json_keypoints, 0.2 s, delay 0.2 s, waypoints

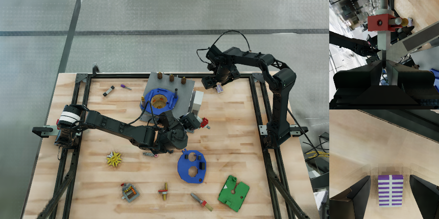R 305 -249 17, 0 0 -100, 35 -94 0, 46. L 49 -79 217, 74 -62 -25, 9 46 -88, 6. Camera -310 19 1023, 43 1 -90, 0 -100 -1
{"right": {"points": [305.2, -248.9, 137.0, 293.6, -218.4, 17.0, 317.0, -280.0, 17.1]}, "left": {"points": [-40.8, -4.7, 247.7, 49.6, -72.9, 206.0, 47.4, -84.9, 228.9]}}

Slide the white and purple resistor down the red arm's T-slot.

{"right": {"points": [303.8, -247.9, 132.6, 293.2, -218.2, 12.1, 316.7, -280.3, 13.1]}, "left": {"points": [-40.5, -4.8, 248.1, 49.7, -74.4, 209.1, 47.8, -83.8, 226.7]}}
